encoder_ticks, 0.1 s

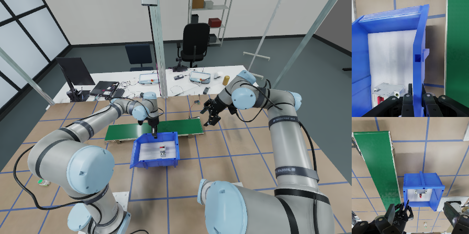R joints 70 -106 102 -74 -62 -293, 391 -238 374, -2 50 -87, -100 -2 1, 88. L joints -109 -107 -95 -84 85 -107, 429 62 165, -31 1 -95, 95 -2 -31, 15. Camera -74 -61 971, 64 -3 -77, -7 -100 -2
2845,837,3208,1206,1342,-1289,88,807,830,964,1088,3016,825,15

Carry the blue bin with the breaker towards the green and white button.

2845,837,3208,1206,1342,-1289,88,808,831,966,1087,3016,826,0
